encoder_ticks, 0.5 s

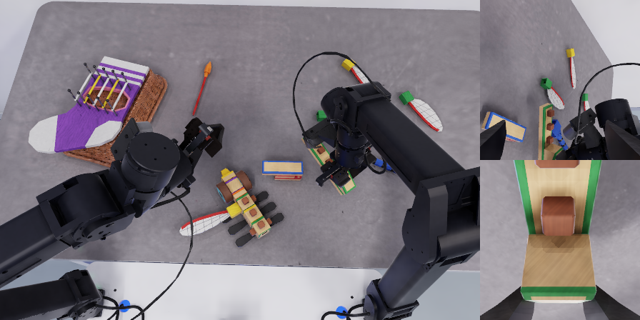R joints 15 104 78 -78 5 -22, 268 -245 72, -23 -15 -96, 62 -79 -2, 31. L joints -55 66 63 -28 -18 -78, 259 46 275, 73 -47 -50, 19 -56 81, 65. Camera -12 -14 824, 39 1 -92, 3 -100 0
2218,3226,2937,1165,2106,1796,31,1418,2796,2763,1731,1841,1156,65

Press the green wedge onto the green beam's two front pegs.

2244,3171,2800,1143,1960,2181,16,1418,2796,2763,1731,1841,1156,65
